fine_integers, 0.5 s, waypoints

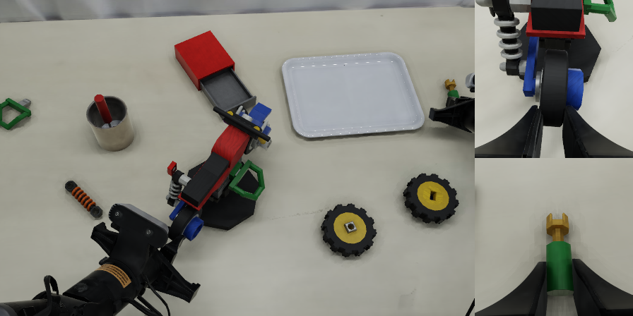R 495 -467 17, 79 -2 -61, -2 -100 0, 19. L 205 87 88, 63 -42 -66, -56 -83 -1, 18. Camera -6 20 737, 47 -5 -88, -4 -100 4
49483,-46662,1680,28054,-341,13871,1856,20540,8736,8837,25435,-7816,11637,1794

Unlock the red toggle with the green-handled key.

49352,-46203,6019,28125,-284,13857,0,20738,8518,8843,25376,-7828,11655,0
